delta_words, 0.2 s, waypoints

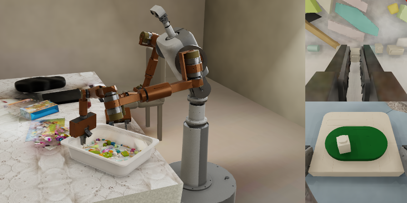R -195 850 1816, 20 57 -80, -97 0 -24, 63. L -374 817 1598, -8 99 6, -55 0 -84, 6. Base. Camera 871, 0 34 94, 100 0 0

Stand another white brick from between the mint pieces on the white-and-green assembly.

R right 0 tipaway 0 close 6 L right 46 up 39 away 58 tipaway 1 cw 4 tipright 1 close 2 B500500500
